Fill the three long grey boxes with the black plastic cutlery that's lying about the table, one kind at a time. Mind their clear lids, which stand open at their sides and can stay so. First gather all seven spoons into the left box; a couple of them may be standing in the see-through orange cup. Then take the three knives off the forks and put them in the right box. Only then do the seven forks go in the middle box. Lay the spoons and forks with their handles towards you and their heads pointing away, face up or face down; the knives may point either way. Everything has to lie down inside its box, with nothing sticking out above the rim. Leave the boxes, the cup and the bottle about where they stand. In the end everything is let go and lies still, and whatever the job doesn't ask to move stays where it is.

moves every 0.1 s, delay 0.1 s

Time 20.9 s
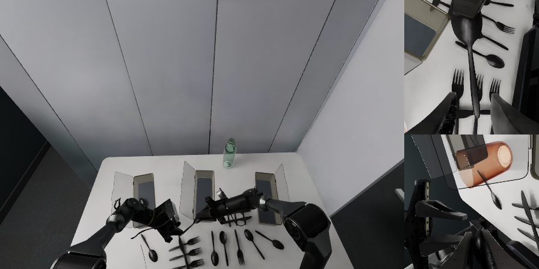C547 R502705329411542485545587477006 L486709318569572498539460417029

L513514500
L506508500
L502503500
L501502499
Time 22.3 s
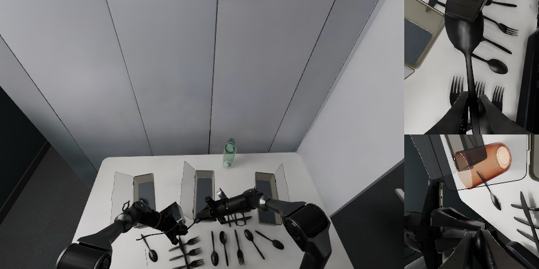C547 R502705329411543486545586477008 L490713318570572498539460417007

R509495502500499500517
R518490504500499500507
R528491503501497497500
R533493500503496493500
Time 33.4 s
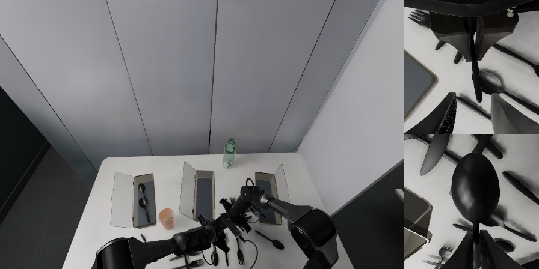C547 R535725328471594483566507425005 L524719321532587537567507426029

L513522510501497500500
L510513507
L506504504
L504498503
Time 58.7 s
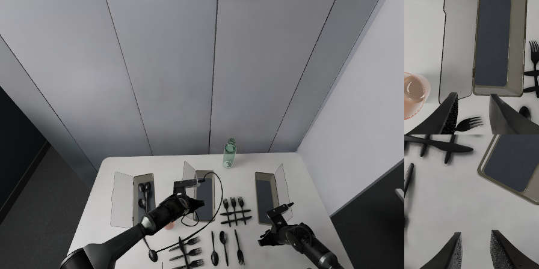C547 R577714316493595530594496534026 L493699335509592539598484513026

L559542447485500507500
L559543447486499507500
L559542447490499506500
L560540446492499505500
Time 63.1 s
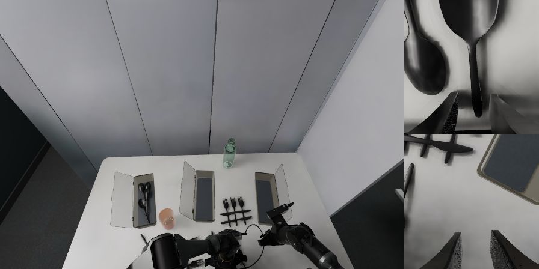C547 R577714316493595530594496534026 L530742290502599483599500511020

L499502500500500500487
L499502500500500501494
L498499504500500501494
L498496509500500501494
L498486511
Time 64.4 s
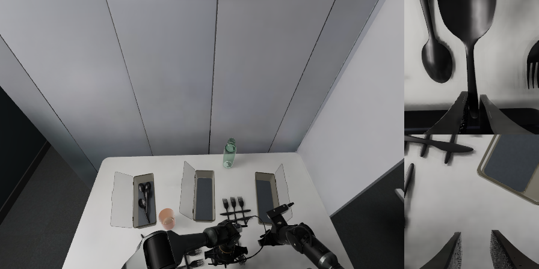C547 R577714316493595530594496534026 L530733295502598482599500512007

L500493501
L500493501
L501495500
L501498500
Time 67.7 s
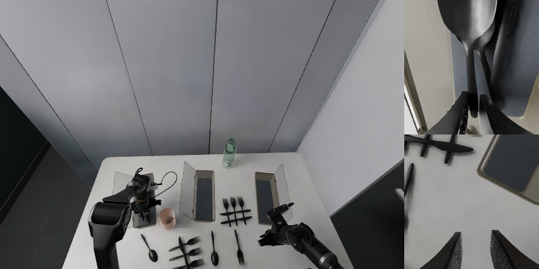C547 R577714316493595530594496534026 L435736340485596477593521530009

L499505502500501500512
L499505501
L499504501
L499503501
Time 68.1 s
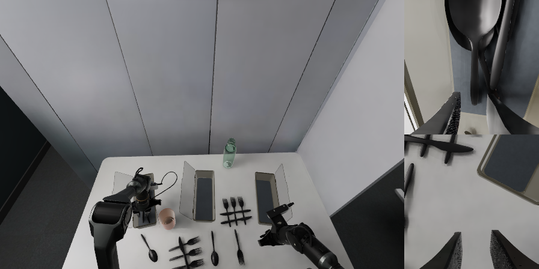C547 R577714316493595530594496534026 L435737341485596477593521529022

hold
hold
hold
hold
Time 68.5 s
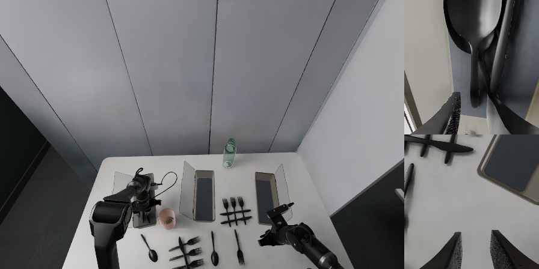C547 R577714316493595530594496534026 L435737341485596478593521529022

L501492498
L501484496
L507469494501507499500
L513456491501514498500
L527449490503532497500
L540447488504547496500
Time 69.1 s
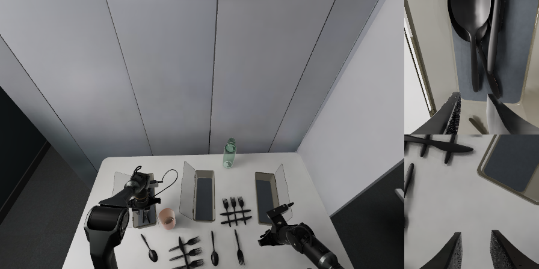C547 R577714316493595530594496534026 L437728341484597482596519521022

L549449487504558496505
L551452485504563497505
L552457483504564498500
L554460482505565499500
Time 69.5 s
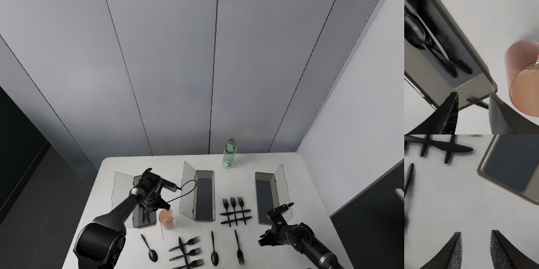C547 R577714316493595530594496534026 L453712340484599501591515461026

L556466480505565500500
L558470479504565502500
L560480478503565503500
L561488478502565504500
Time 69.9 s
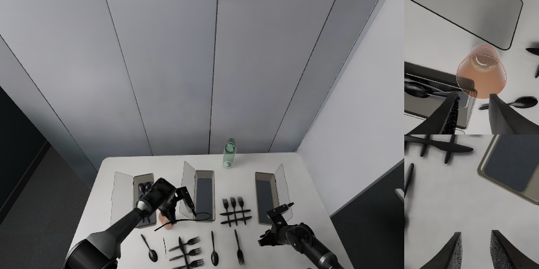C547 R577714316493595530594496534026 L472701336491598516542518411026

L560502476500564506500
L561513476499564507500
L560528477498565509500
L559537476498565510500
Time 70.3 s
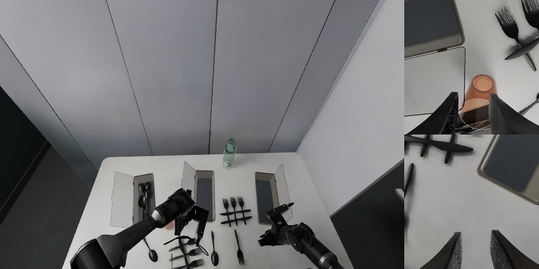C547 R577714316493595530594496534026 L491703329497598519471517406026

L558544475498565511500
L557548475499565511500
L550551476499559510500
L543551477499553509500
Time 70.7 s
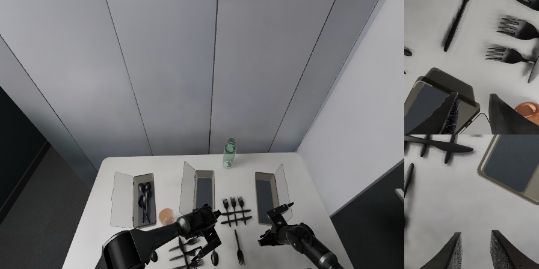C547 R577714316493595530594496534026 L510718321497599517414506450026

L528544484500536506500
L517536491500522503500
L509520496500509500500
L503509497500504500500
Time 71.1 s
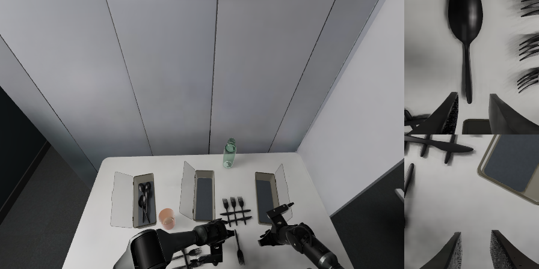C547 R577714316493595530594496534026 L519732317498599516401500487026

L500503497
L498502497
L497502497
L497502496
L497501497
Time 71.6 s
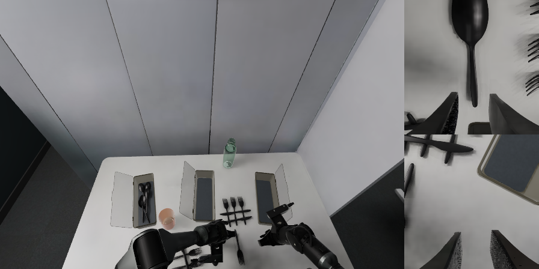C547 R577714316493595530594496534026 L520734317499599517401501489026

L498501498
hold
hold
hold
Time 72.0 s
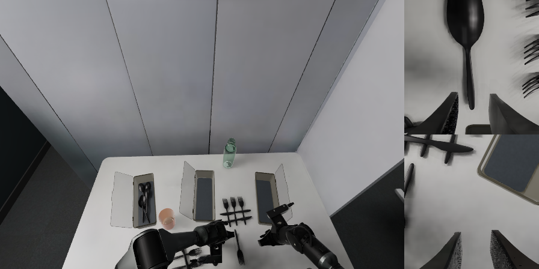C547 R577714316493595530594496534026 L519734316498599517401500489026

hold
L503509503
L505519507500501500500
L504526508
L504526507
L504516506
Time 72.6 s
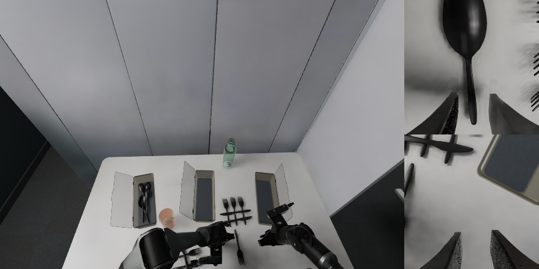C547 R577714316493595530594496534026 L520740316497599516400499490026

L502508505
L501503505
L500503504
L500503504
L500503504
L500503504
L500502504
L500502504
L500503504
L500503503
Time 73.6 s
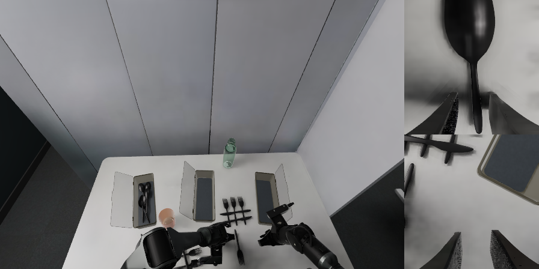C547 R577714316493595530594496534026 L520742317498599516400500491026

L500502502
L500502502
L500502501
L500502501
L499502500
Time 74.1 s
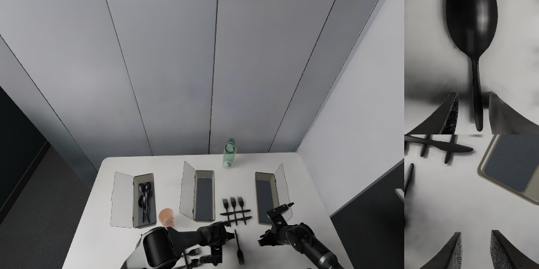C547 R577714316493595530594496534026 L521742318499599517400500491026

L499502500
L499502499
L499502499
L499502500
L499502500
L499501499500500500474
L499500499500500500474
L500499498500500500487
L500499497499500500494
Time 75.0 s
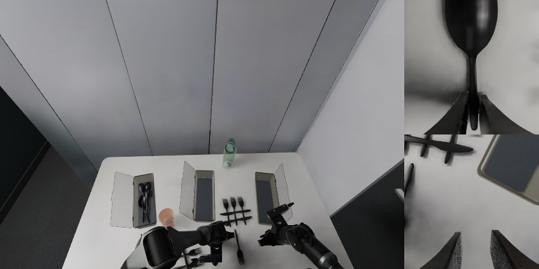C547 R577714316493595530594496534026 L520742319498599517400500490007

L500493497499500500494
L499486497500501500494
L495473498
L491460499
L486456499
L483460498
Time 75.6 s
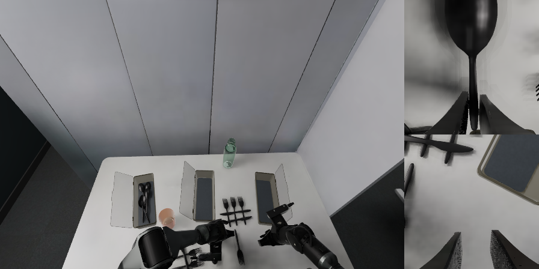C547 R577714316493595530594496534026 L520737320499598518400501491007

L486474495
L491484494
L495489493
L496491493
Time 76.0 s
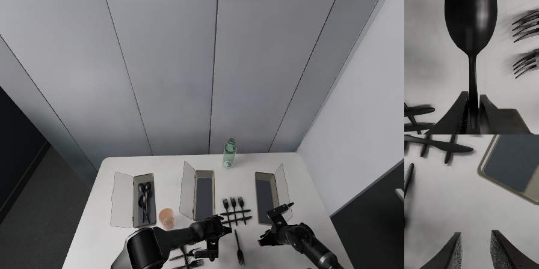C547 R577714316493595530594496534026 L517731320499598518400501491007

L496491494
L497490494
L498492495
L499495496
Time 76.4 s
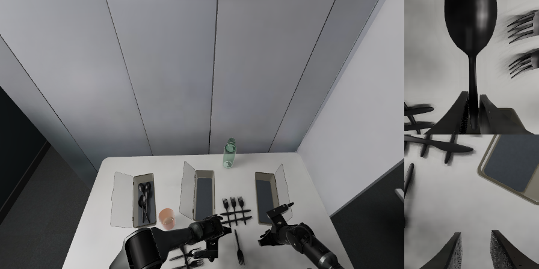C547 R577714316493595530594496534026 L516729320499598518400501491007

L500498498
hold
hold
hold
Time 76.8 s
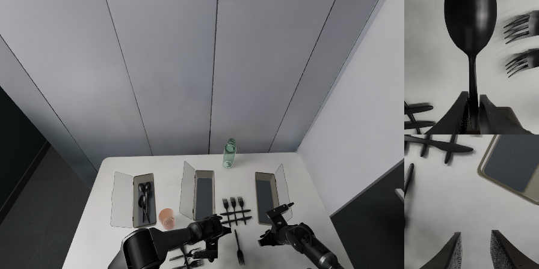C547 R577714316493595530594496534026 L516728319499598517400500491007

L492495501498492499494
L485489503497484498494
L470478505495467496494
L458469508494454494494
L448463509493443492494
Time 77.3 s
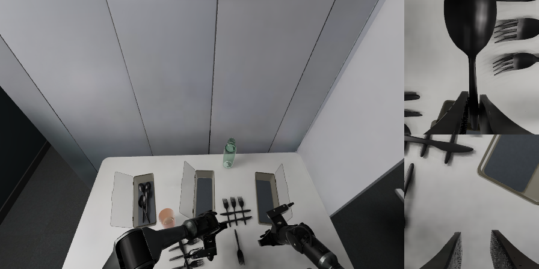C547 R577714316493595530594496534026 L510724320499599514404503471007

L444460509493438491494
L443463510493436491494
L444466510493436491494
L446473511493436491494
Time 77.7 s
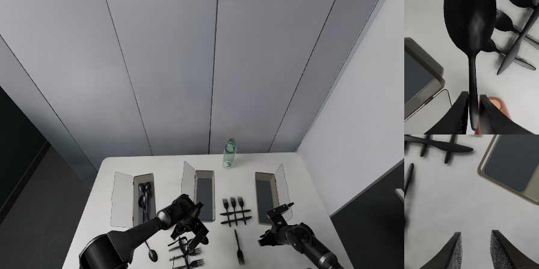C547 R577714316493595530594496534026 L491710323502600507444507417007

L447478512494435492494
L448484514494435493494
L448489516494435493494
L448495518494435494494
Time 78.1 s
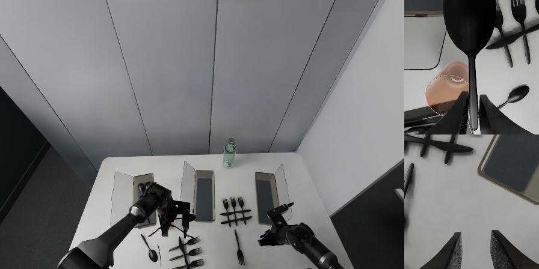C547 R577714316493595530594496534026 L473703327507600504514503401007

L448500519494435495494
L449507520492435497494
L450513520491435498494
L457524519488441500494
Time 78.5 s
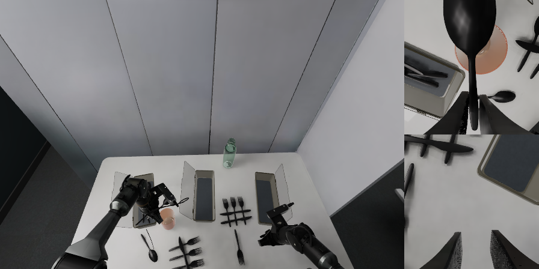C547 R577714316493595530594496534026 L455703332509600503576495435007

L464530519487447502494
L475535518487458504494
L482538517488466506494
L488540515489475507494
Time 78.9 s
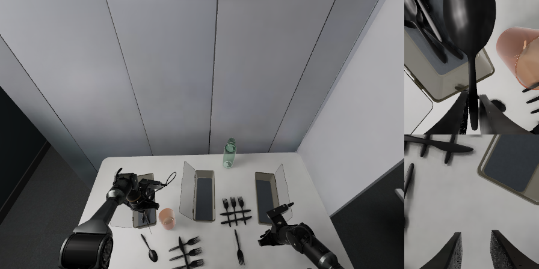C547 R577714316493595530594496534026 L444713335508599491599491487007

L490543515491480508494
L492544514494485507494
L494545514496489506494
L496539513499494505494
